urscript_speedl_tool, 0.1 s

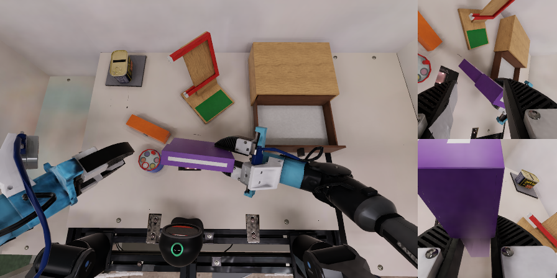R 22 465 101, -87 37 32, 12 -48 87, 24. L -169 354 68, 56 57 60, 58 -79 21, 51. Camera 585, -1 96 28, 100 1 0

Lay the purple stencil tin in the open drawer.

speedl(in_tool([0.000, 0.000, 0.000, 0.00, 0.00, 0.00]), a=5) # right
rq_move(221) # right
speedl(in_tool([0.014, -0.014, 0.082, 0.22, -0.39, -1.43]), a=5) # left
rq_move(119) # left
